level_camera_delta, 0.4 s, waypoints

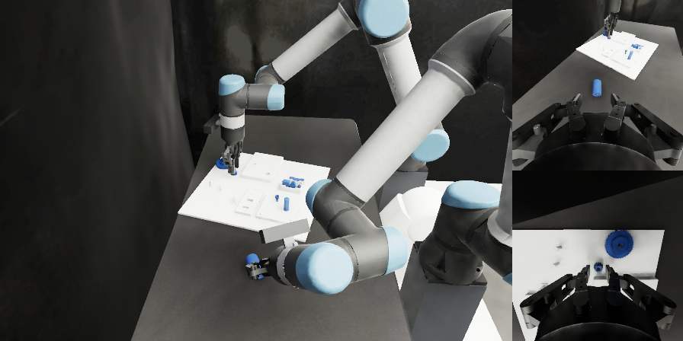R -74 729 1149, -1 100 0, 32 0 95, 33. L 31 655 637, -27 67 69, 93 0 36, 59. Camera 771, 0 55 84, 100 0 0

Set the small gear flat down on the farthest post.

R500504501500500499501 L500500500500500500501
